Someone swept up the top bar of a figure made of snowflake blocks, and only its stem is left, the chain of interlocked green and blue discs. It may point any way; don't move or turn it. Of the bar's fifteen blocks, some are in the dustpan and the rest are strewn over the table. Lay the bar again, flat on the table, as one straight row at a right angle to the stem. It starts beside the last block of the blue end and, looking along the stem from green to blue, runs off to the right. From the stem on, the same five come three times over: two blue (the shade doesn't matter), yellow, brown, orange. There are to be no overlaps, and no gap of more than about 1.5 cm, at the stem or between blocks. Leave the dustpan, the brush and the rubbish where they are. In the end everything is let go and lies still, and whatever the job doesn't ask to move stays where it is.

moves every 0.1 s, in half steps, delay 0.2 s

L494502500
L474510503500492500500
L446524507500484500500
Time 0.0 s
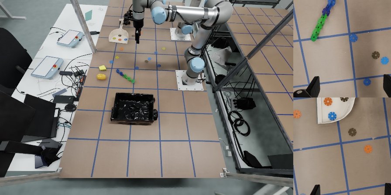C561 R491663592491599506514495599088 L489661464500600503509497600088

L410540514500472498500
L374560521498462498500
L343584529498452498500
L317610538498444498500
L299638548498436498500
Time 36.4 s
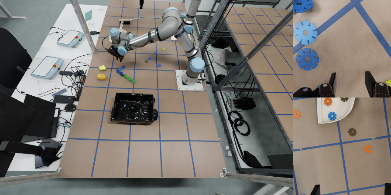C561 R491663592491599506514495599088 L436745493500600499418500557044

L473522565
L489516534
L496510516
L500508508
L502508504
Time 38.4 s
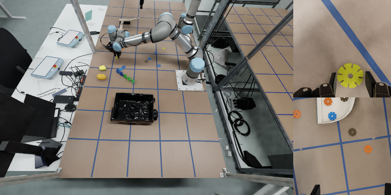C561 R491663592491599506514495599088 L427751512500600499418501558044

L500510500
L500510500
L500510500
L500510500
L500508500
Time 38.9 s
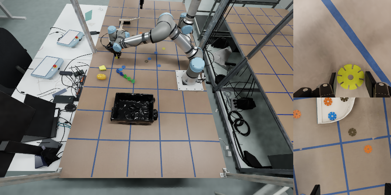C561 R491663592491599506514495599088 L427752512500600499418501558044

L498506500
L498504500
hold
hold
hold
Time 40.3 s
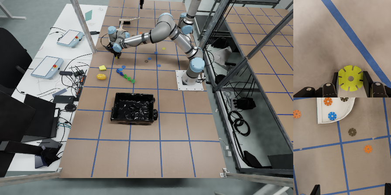C561 R491663592491599506514495599088 L427753512501600499418501558038

L526446477
L516466486
L508480492
L504488496
L502490498
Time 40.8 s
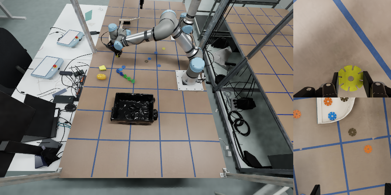C561 R491663592491599506514495599088 L430745509500600499418501558038

L500492498
L500496500
hold
hold
hold
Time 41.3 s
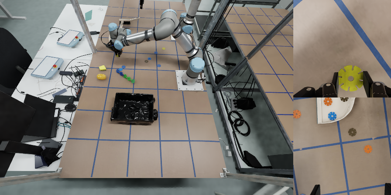C561 R491663592491599506514495599088 L431743509500600499418501558038

hold
L508504490
L529512465
L560522431
L596530400
L625536381
L637536381
L622530401
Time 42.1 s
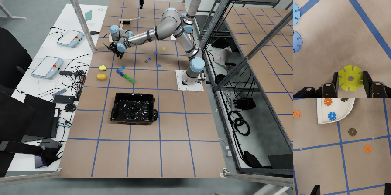C561 R491663592491599506514495599088 L437746502500600499418501558038

L587520432
L555512459
L530506479
L514504490
L506502496
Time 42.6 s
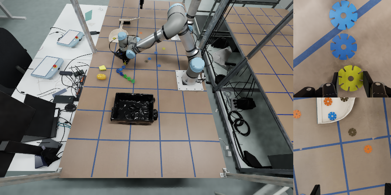C561 R491663592491599506514495599088 L453750488500600499418501557038

hold
hold
hold
hold
hold
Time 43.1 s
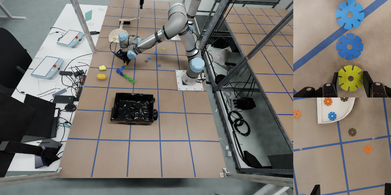C561 R491663592491599506514495599088 L454750488500600499418501558038

L498504500
L500516502
L500520502
L500520502
L502518502
L502514502
L502510502
L502508500
L502506500
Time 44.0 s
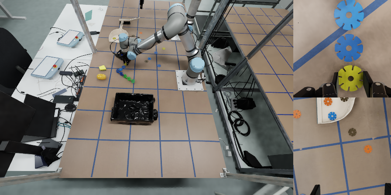C561 R491663592491599506514495599088 L454752488500600499418500557038

L502504500
hold
hold
hold
hold
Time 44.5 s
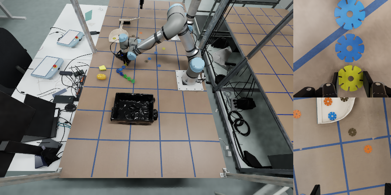C561 R491663592491599506514495599088 L454753488500600499418501557038

hold
L500492500500500500507
L500484500500500500507
L518454506500500500507
L536424511500500500507
L534430511
L528446507
L518466504
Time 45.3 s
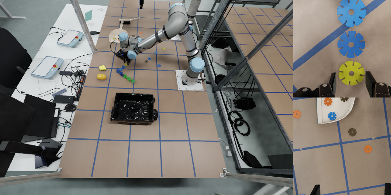C561 R491663592491599506514495599088 L456749488501600499418501558045

L510482502
L504490500
L502492500
L500494500
hold
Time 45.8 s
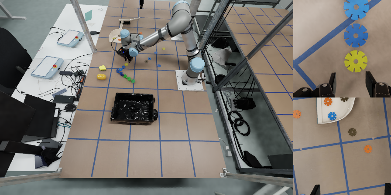C561 R491663592491599506514495599088 L459744489501600499418501558045

hold
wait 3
L512504506
L544508521500502500500
L595514538500504500500
L649522555500508500500
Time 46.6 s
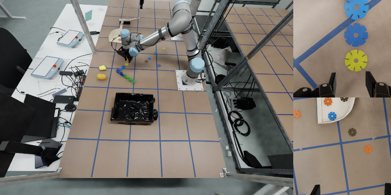C561 R491663592491599506514495599088 L459743489501600499418501558045

L699528566500510500500
L731532565500512500500
L741532559500512500500
L725530545500512500500
L681524530500510500500
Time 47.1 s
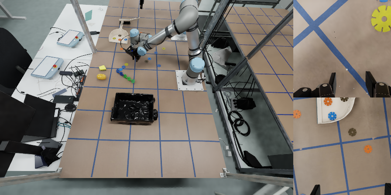C561 R491663592491599506514495599088 L482746497501600499421501561045

L624516517500506502500
L574510508
L540506503
L520504502
L510502500
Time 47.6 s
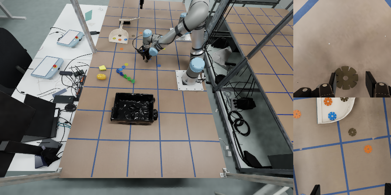C561 R491663592491599506514495599088 L506750502500600499423501564045

hold
hold
hold
L496500500
L496500500
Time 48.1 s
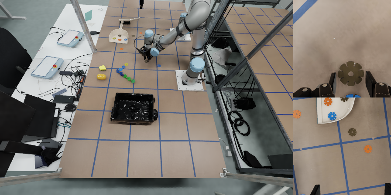C561 R491663592491599506514495599088 L508750502500600499423500564045

L496500500
L496500500
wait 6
L500502500
L500504500
L500506500
L500508500
L500508500
L502510500
L502510500
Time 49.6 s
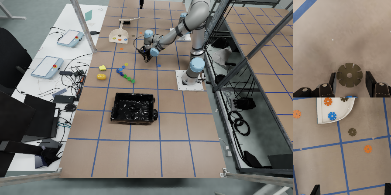C561 R491663592491599506514495599088 L508750502500600499423500564045

L502510500
L500508500
L500508500
L500508500
L500508500
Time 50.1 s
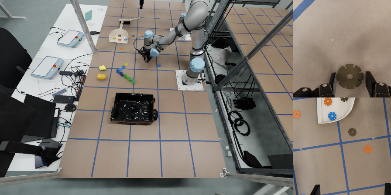C561 R491663592491599506514495599088 L508752502500600499423500564045

L502508500
L502508500
L502506500
hold
hold
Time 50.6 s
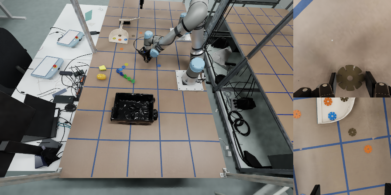C561 R491663592491599506514495599088 L508753502500600499423500564045

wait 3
L500496500500500498492
L500494500500500498492
L500484500500500498492
L500474500
L478448496
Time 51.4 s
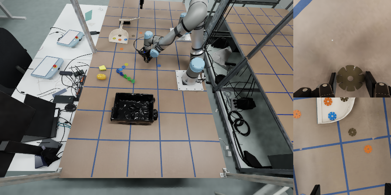C561 R491663592491599506514495599088 L508753502500600499423501564042

L454424495
L456434497
L464448497
L478468498
L488480498
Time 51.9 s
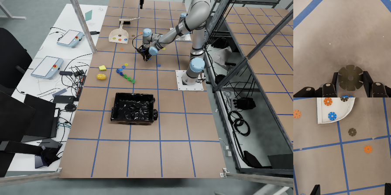C561 R491663592491599506514495599088 L505747501501600499423501564039

L494488500
L496492500
L496494500
hold
hold
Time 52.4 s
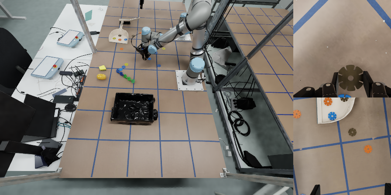C561 R491663592491599506514495599088 L503744501501600499423501564039

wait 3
L482504500
L432508499500496500500
L366516495500492500500
L304526486500488500500
L265538477500486500500
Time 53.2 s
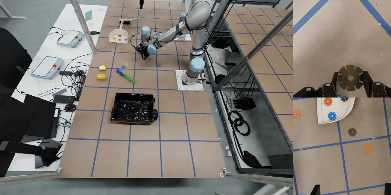C561 R491663592491599506514495599088 L499743501500600499423501564039

L263544471500486500500
L303542472500488500500
L366534479500492500500
L420524486
L460514491
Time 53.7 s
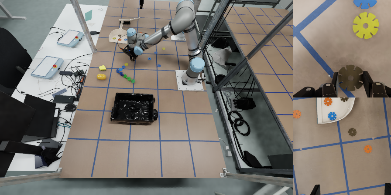C561 R491663592491599506514495599088 L468747498500600499419500559039

L482510496
L492506498
L498504500
hold
hold
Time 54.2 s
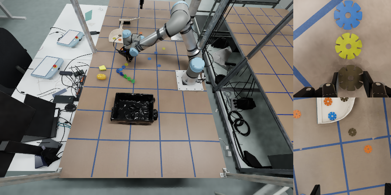C561 R491663592491599506514495599088 L460750497500600499418500558039

L504500500
L504500500
hold
hold
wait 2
L498496500
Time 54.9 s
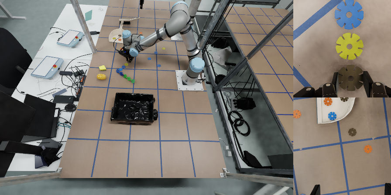C561 R491663592491599506514495599088 L461750497500600499418501557039

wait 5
L500506500
L500516502
L500522502
L502522502
L502520502
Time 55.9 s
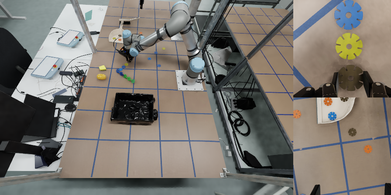C561 R491663592491599506514495599088 L460750497500600499418500558039

L504514500
L504510500
L504508500
L504506500
L504506500
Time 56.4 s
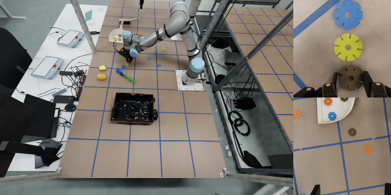C561 R491663592491599506514495599088 L460752497499600499418500558039

L502504500
hold
hold
hold
hold
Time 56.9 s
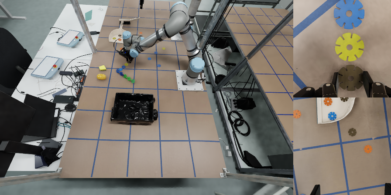C561 R491663592491599506514495599088 L461753497500600499418500558039

hold
L500492500500500500506
L500484500500500500506
L500442500500500500506
L498398500500500500506
L496404500
L498424500
L498452500
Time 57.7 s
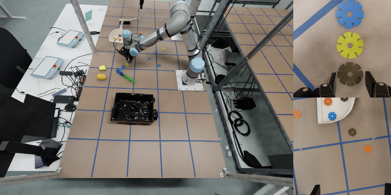C561 R491663592491599506514495599088 L461750497501600499418501558044

L498472500
L498484500
L498490500
L498494500
L498496500
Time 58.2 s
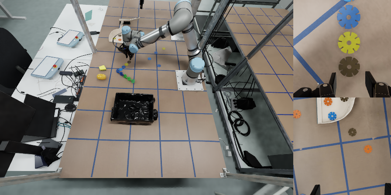C561 R491663592491599506514495599088 L461741497501600499418501558044

hold
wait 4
L497484470
L494440396
L500386304
L504396316
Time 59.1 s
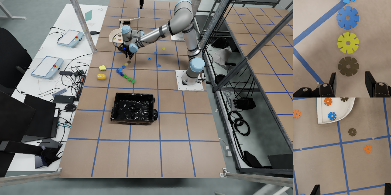C561 R491663592491599506514495599088 L461740497500600499418501558044

L523366263
L524400321
L540388303
L542404329
L535428371
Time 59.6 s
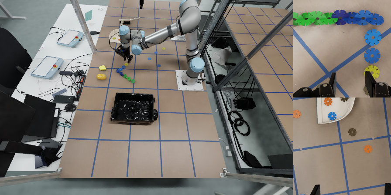C561 R491663592491599506514495599088 L461723468500600499418500558044

L526454415
L517476454
L510488478
L506496492
hold
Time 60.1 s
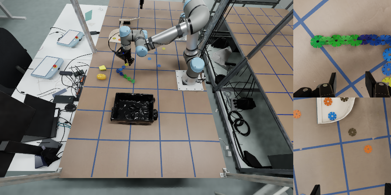C561 R491663592491599506514495599088 L465713450500600499418500558044

L498504506
L498506508
L496506508
L496506508
L496504506
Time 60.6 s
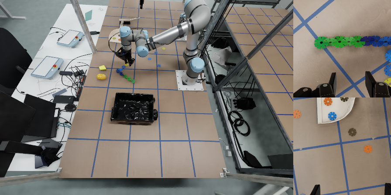C561 R491663592491599506514495599088 L466712448500600499418501557044

L498502502
hold
hold
hold
hold
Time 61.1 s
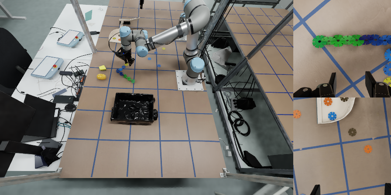C561 R491663592491599506514495599088 L466712450500600499418501558044

R488506496500496500500
R458526483500484498500
R411558462500466496500
R361600435500446494500
R316650408500426492500
R346630419500438492500
R330672400500426492500
R321714378500416490500
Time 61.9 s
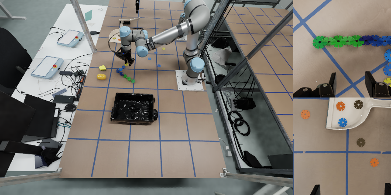C561 R476674586493600504494495600088 L466712449500600499418501558044

R358680399500430492500
R353724379500420492500
R398670408500442494500
R396712392500432494500
R401742380498428494500
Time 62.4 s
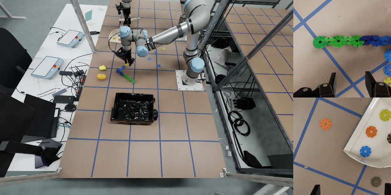C561 R452701570496600502457496590088 L466712449500600499418501558044

R424700402498440494500
R434712399498440494500
R450696409498446494500
R464664425498454496500
R477618446498468498500
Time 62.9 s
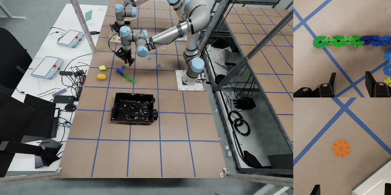C561 R439732555499600501430499571088 L466712449500600499418501557044

R487572466500480498500
R494540480500490500500
R498520490
R498510494
R500504496
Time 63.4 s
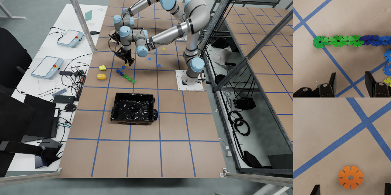C561 R435749548501600500419500559088 L466712449500600499418501558044

hold
hold
hold
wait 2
R498502502500500500460
R498506502500500500460
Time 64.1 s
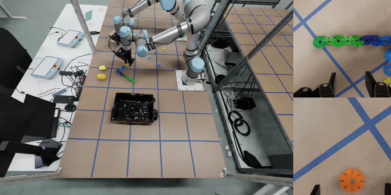C561 R435750547500600500419500558088 L466712449500600499418501558044

R498508502500500500460
R498510502
R498510502500500500471
R498510502500500500486
R498510502
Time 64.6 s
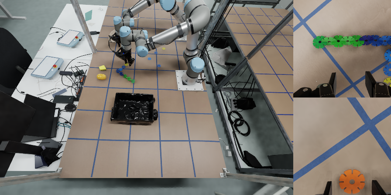C561 R435751547500600500419500558053 L466712449500600499418501558044

R500510502
R500510502
R500510502
R500510502
R500512502
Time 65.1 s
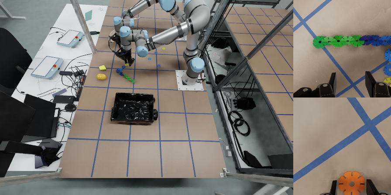C561 R435752547500600500419500558045 L466712449500600499418501558044

R500512502
R500512502
R500510502
R500508502
R500506502
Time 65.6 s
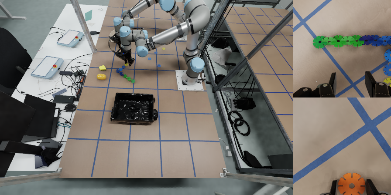C561 R435753547500600500419500558045 L466712449500600499418501558044

R500504502
hold
hold
hold
hold
